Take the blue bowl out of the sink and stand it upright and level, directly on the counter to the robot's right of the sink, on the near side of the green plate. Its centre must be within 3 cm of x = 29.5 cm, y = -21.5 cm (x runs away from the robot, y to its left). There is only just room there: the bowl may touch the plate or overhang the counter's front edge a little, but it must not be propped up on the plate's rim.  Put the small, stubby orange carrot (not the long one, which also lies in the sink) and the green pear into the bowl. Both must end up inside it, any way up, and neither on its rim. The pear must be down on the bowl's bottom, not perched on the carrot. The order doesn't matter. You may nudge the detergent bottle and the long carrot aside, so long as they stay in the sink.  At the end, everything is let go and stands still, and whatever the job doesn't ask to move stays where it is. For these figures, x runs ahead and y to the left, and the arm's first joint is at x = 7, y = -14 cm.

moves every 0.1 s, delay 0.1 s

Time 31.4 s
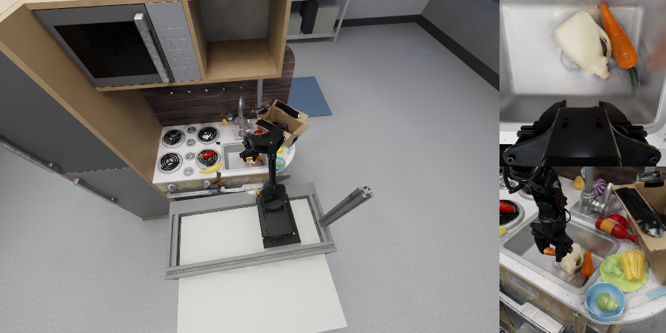C560 R493710385498600501401499487034

R503499501
R502499500
hold
hold
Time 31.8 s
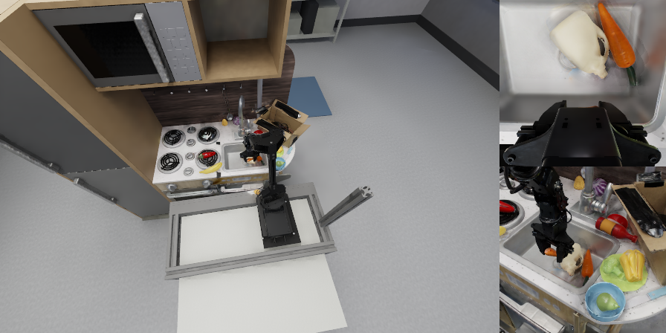C560 R494710385499600501401499487034

hold
R514488500500498500500
R527477500500495500500
R535477502501496500500
R537485502502498500500
R528492501501499500500
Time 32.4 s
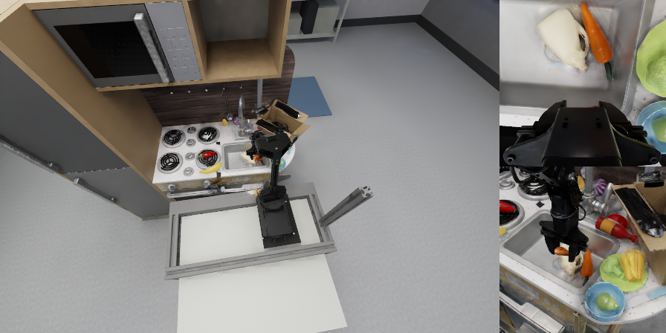C560 R503703385499600501402499480034

R529496500500499500500
R534499500500497501500
R535500499500498500500
R532502499500500500500
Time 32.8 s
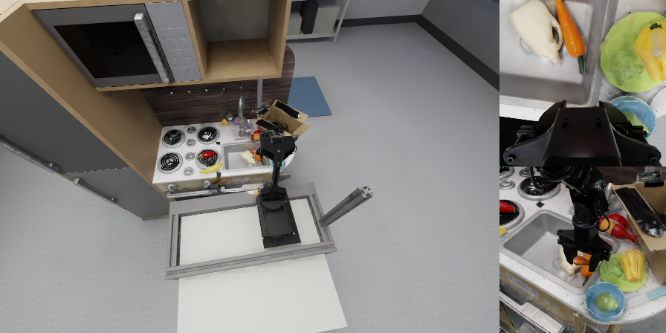C560 R515702385499600501403500474034

R527504499500499500500
R523504500
R519504500500499500500
R511503501
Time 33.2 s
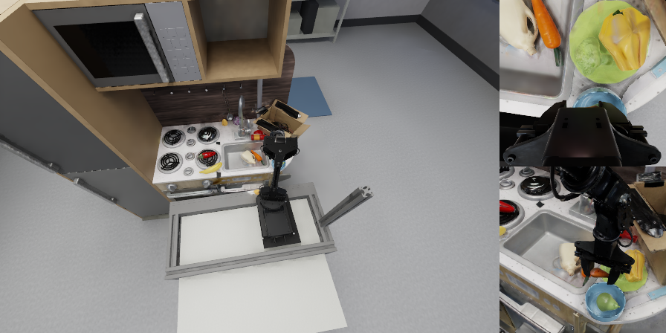C560 R525702385500600501404500472034

R506507501
R504509502
R503509501
R503509500
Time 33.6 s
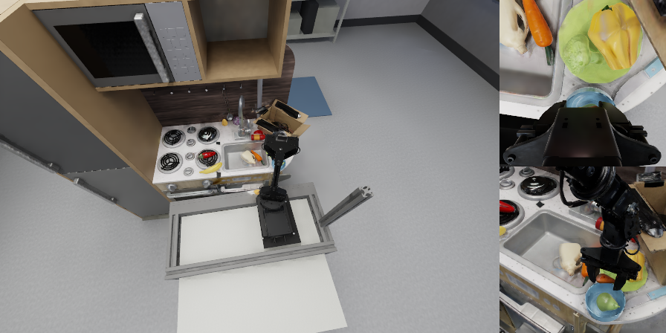C560 R528704385500600502404500472034

R503509500
R503509501
R503509500
R501506500
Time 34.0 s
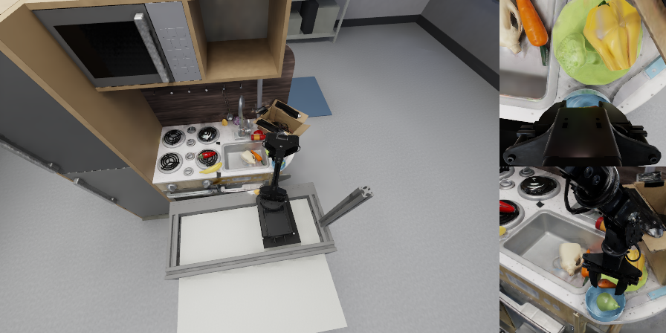C560 R529707385500600501404500472034

R501503500
R500502501
R500502501
R500502501
hold
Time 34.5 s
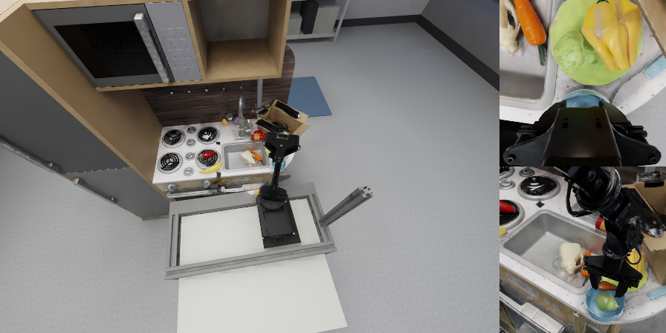C560 R529708385500600501404500472034

hold
hold
hold
hold
R499500500501500501514
